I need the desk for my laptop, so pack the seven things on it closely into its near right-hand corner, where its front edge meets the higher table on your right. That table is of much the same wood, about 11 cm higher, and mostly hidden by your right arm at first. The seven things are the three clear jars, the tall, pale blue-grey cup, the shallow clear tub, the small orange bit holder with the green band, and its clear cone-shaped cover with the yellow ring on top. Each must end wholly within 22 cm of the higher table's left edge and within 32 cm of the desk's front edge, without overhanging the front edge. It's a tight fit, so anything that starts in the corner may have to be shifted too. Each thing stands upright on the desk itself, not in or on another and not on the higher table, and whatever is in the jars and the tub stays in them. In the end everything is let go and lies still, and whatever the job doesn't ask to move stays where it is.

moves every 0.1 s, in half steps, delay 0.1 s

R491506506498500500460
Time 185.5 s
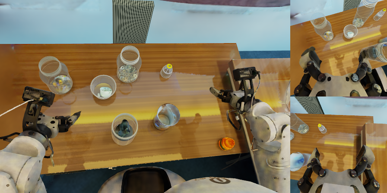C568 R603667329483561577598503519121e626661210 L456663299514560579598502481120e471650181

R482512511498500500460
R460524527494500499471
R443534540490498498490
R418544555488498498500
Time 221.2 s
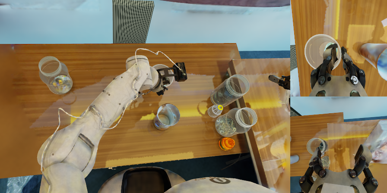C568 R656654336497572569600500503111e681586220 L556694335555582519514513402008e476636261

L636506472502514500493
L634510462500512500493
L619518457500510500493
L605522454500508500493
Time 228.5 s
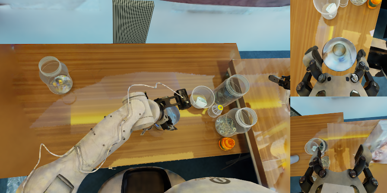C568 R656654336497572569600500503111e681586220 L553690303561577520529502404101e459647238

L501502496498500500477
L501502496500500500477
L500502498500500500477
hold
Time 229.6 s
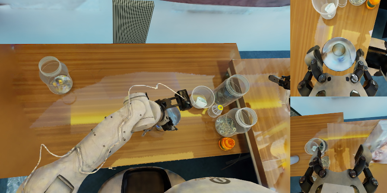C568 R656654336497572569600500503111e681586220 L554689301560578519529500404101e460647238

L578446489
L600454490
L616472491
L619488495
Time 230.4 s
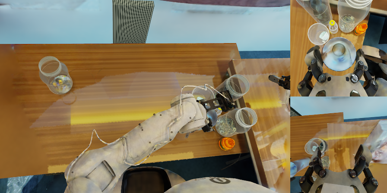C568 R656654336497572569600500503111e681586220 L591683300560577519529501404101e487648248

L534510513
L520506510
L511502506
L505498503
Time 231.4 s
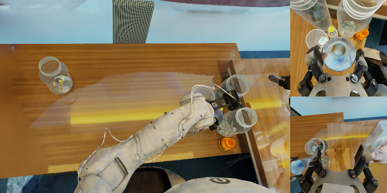C568 R656654336497572569600500503111e681586220 L596685302561577519529501404101e494647249

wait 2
L509506508
L518514514
L519522516
L518524514
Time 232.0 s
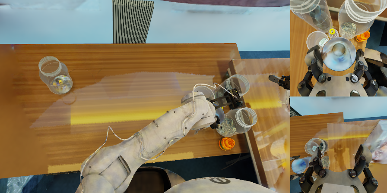C568 R656654336497572569600500503111e681586220 L599687304561577519529501404101e496646250

L509520508
L502514502
L500508500
L500504498
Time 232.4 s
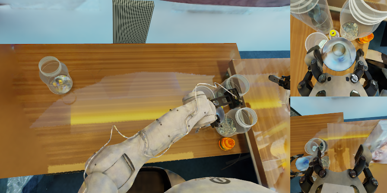C568 R656654336497572569600500503111e681586220 L600690305561577519529501404101e498646251

hold
hold
hold
L500502500500500500516
L500502500500500500516
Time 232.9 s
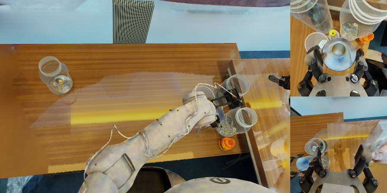C568 R656654336497572569600500503111e681586220 L600690305561577519529501404102e498646251

L498502500500500500513
hold
hold
hold
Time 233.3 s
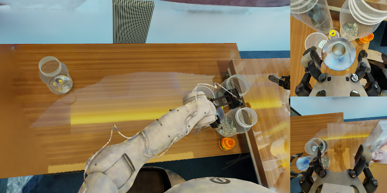C568 R656654336497572569600500503111e681586220 L600690305561577519529501404115e497646250

hold
L490492498
L481482494
L457458491
L435440491500496500500
L408432500500492498489
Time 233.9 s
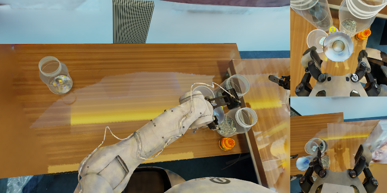C568 R656654336497572569600500503111e681586220 L591683303560578519529501404115e490647249

L391434505500492498489
L374448518500488500492
L371460525502486500500
L367474534502484500500
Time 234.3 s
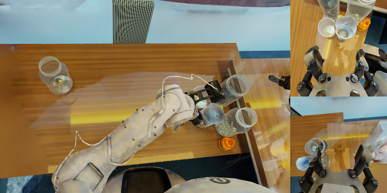C568 R656654336497572569600500503111e681586220 L571673305559577522535501406104e476648246

L366480536500482500500
L365482540500482500500
L365482540502482500500e411470478
L365484542502482500500e413464478
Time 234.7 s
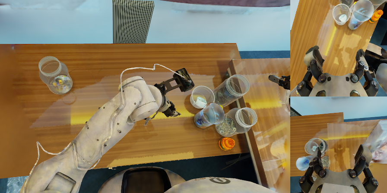C568 R656654336497572569600500503111e681586220 L545669311557577529545500411104e460646241

L365484542500482502500
L367482543500482500500
L365482542502482500500
L363486542500482502500
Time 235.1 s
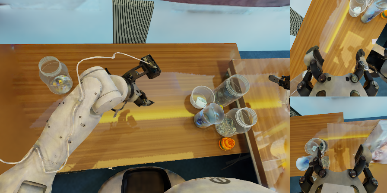C568 R656654336497572569600500503111e681586220 L519666319553577536555501417104e445639236

L365486542500482502500
L365484542500482500500
L363484540500482500500
L362486539500482500500
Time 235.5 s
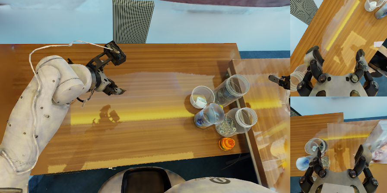C568 R656654336497572569600500503111e681586220 L493663327549577541564501423104e436632232

L363488540500482500500
L363494540500482500500
L363496542502484500500
L370506539502484500500
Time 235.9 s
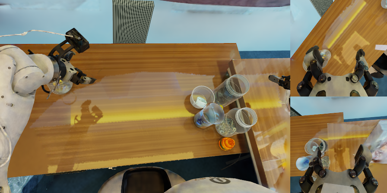C568 R656654336497572569600500503111e681586220 L463662335543577547573501431104e431626231

L374514536500486500500
L399518527500488500500
L418516524500490500500
L450512516
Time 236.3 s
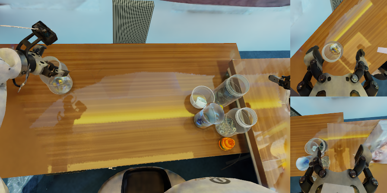C568 R656654336497572569600500503111e681586220 L442666340539578550578502437104e430624234

L469508512
L491504506
Le494492499
L504498503e495492497
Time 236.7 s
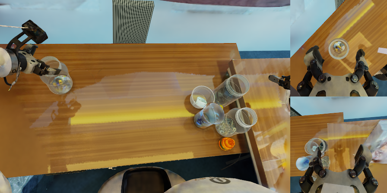C568 R656654336497572569600500503111e681586220 L439667342539577550578501438104e431623236

hold
hold
hold
hold
hold
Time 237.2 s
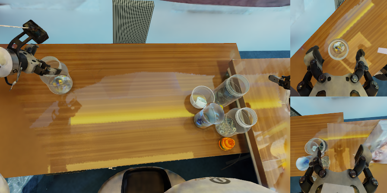C568 R656654336497572569600500503111e681586220 L439667342539577550578501438104e430622236

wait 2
L500510502
L501518504
L507534505
L509542506
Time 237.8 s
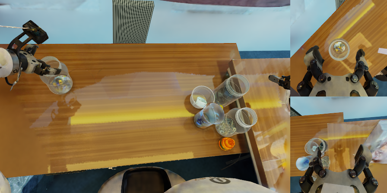C568 R656654336497572569600500503111e681586220 L438670343538577551579502438104e431623236

L507538504e502500502
L506528501e496494501
L500518498
L500514500
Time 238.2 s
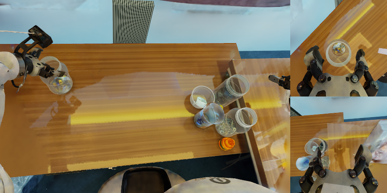C568 R656654336497572569600500503111e681586220 L440675343539577550578501438104e432623237

L500508500500498500460
L502504498500500498460e496494497
L504502499500500498461
L498504498500500502477
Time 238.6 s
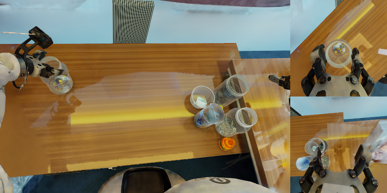C568 R656654336497572569600500503111e681586220 L440676344539577551579501438077e431623237

L500504498500500502477
L500502498498500500477
hold
hold
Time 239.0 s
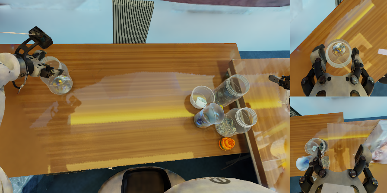C568 R656654336497572569600500503111e681586220 L440676344539577551579501439077e431623237

hold
hold
L505492497
L507482493
L530462482502504500490
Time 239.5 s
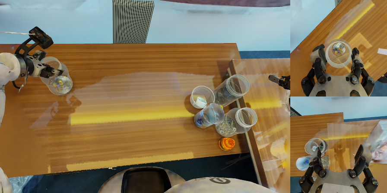C568 R656654336497572569600500503111e681586220 L440676343539577550579500438077e431622236

L548446473
L580448459502508500490
L600458447502512500490
L619472438502514498490
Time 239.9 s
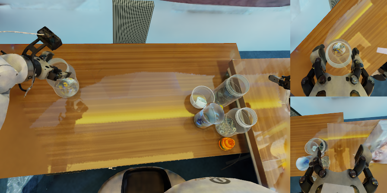C568 R656654336497572569600500503111e681586220 L455667335541577549576501435077e427620228

L621480437500514500490
L623488435500516500490
L625488437502516498490
L625492437500514498490
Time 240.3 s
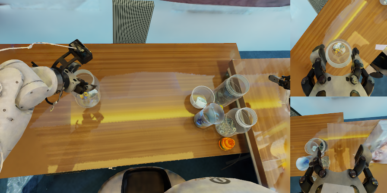C568 R656654336497572569600500503111e681586220 L478664322545577545570501428077e425620223

L625494435500514498490
L627494436500516498490
L627496436500516498490
L629496438500516498490e538554514
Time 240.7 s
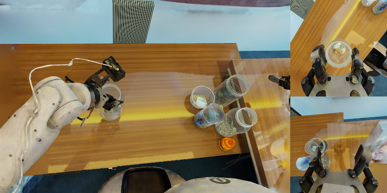C568 R656654336497572569600500503111e681586220 L502665310548578540563501422077e429626223

L631494439501516496490e547558520
L633492439501514496490
L629492438500514498490
L631492439501514496490
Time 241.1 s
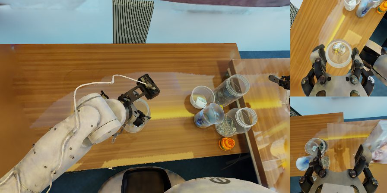C568 R656654336497572569600500503111e681586220 L523665299551578536557501418077e437635226

L630492441501514496490
L632494441501514496490
L634492443501514496490
L635494448500514498490
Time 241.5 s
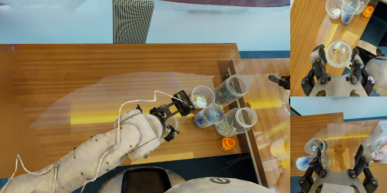C568 R656654336497572569600500503111e681586220 L552665287555578532549501413077e453644235

L634494453500514498490e592516561
L635496460500512498490e594506562
L633498470502512498490
L625506478500510498490
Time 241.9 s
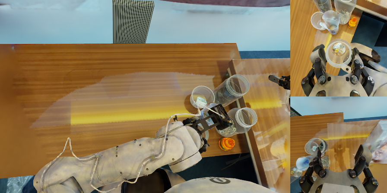C568 R656654336497572569600500503111e681586220 L575665279557577528543501410077e470648244

L613512486500508500490
L587516495
L569518500500504498490e548486524
L544516505e524486523
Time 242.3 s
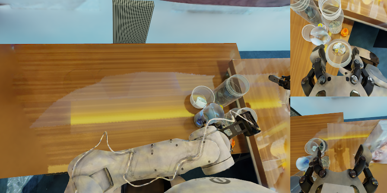C568 R656654336497572569600500503111e681586220 L596669277559577525538501408077e487648249

L525510507
L511502504
L506496501
L504494501
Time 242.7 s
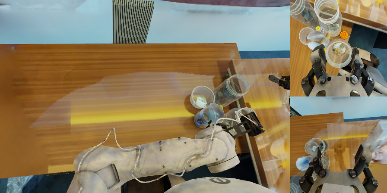C568 R656654336497572569600500503111e681586220 L599671277558577525538501407077e490646251

L504494501
L504494501
L504494501
L502496500
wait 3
L511506506
L521516508
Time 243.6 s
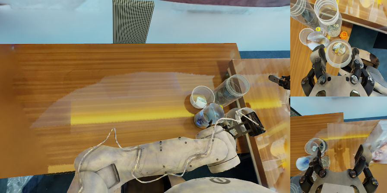C568 R656654336497572569600500503111e681586220 L600670278559577525538501407077e490646251

L522522511
L518526510
L509522506
L502516500e498494508
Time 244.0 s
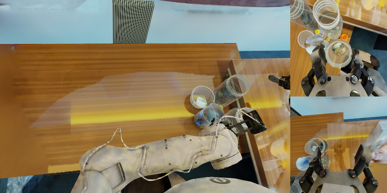C568 R656654336497572569600500503111e681586220 L604674280559577525538501408077e493646251

L500510498e496494507
L498506502
L498504502
L498504502
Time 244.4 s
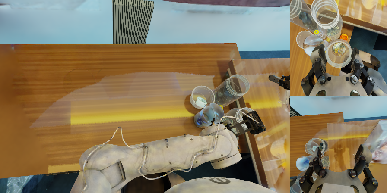C568 R656654336497572569600500503111e681586220 L604675280559577525538501407077e493646252

L498504502
L498504500
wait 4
L498500500500502500517
L498500500500502500517
L500500500500500500514
hold
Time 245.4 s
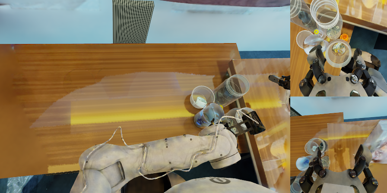C568 R656654336497572569600500503111e681586220 L604675280559577525537501407092e492645252

hold
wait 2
L493490496
L483480494
L458456494
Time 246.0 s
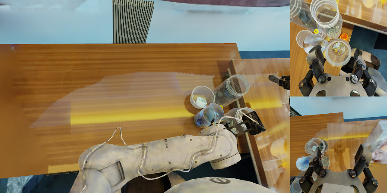C568 R656654336497572569600500503111e681586220 L603674279559577525537501407092e490645252

L438440492500496500500
L415432507500490498527
L398436520501486496527e412482511
L385448544503482495518e398476508
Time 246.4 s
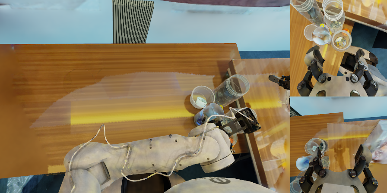C568 R656654336497572569600500503111e681586220 L586662279558577527543500410117e479644253

L380454558505480495500
L379462565505476497500
L381466566505474497500
L381472566503474496500
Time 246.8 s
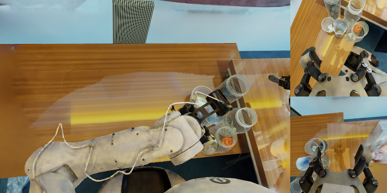C568 R656654336497572569600500503111e681586220 L566655290555575537554501416119e462640251

L380472568503474495500e408460469
L385474567505476497500e414456470
L389474567504478499500
L410478553502484498500
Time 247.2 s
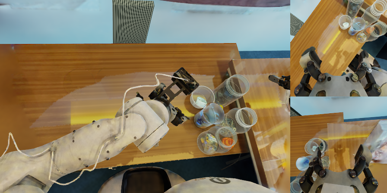C568 R656654336497572569600500503111e681586220 L541649304550572548569500427119e444633245

L424484544502488498500
L449490529502494500500
L465494520
L486498507
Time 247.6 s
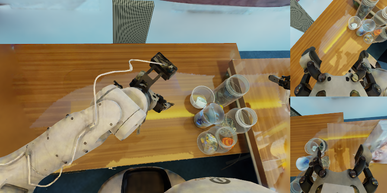C568 R656654336497572569600500503111e681586220 L531646310548571551572501431119e438629241

L493500503
hold
hold
hold
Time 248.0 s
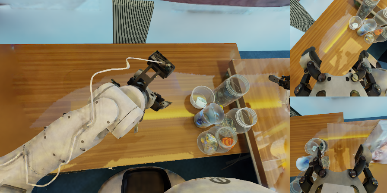C568 R656654336497572569600500503111e681586220 L529646311548571551572501431119e438629241

hold
hold
hold
hold
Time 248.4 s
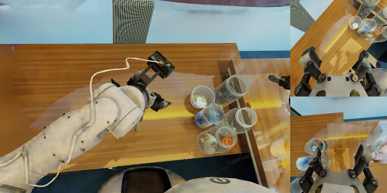C568 R656654336497572569600500503111e681586220 L529646311548571551572501431119e437629240

hold
hold
hold
hold
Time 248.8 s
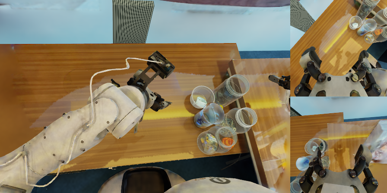C568 R656654336497572569600500503111e681586220 L529646311548571551572501431119e437629240

hold
